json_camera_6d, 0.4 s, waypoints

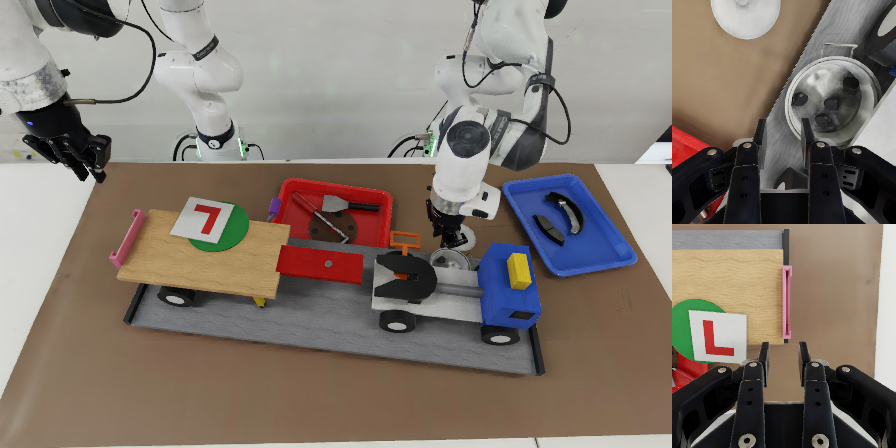R -435 -89 687, -4 58 81, -99 -11 3, 28. L 252 35 929, 9 53 85, 38 77 -52, 30. Camera 907, 3 -58 -81
{"right": {"position": [-0.435, -0.089, 0.687], "rotation": [-0.112, 0.805, -0.582, -0.993, -0.114, 0.034], "gripper": 0.028}, "left": {"position": [0.252, 0.035, 0.929], "rotation": [0.922, -0.366, 0.126, 0.376, 0.768, -0.519], "gripper": 0.030}}

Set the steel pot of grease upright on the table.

{"right": {"position": [-0.435, -0.089, 0.687], "rotation": [-0.113, 0.805, -0.582, -0.993, -0.114, 0.035], "gripper": 0.028}, "left": {"position": [0.263, 0.064, 0.968], "rotation": [0.908, -0.405, 0.107, 0.397, 0.751, -0.528], "gripper": 0.030}}
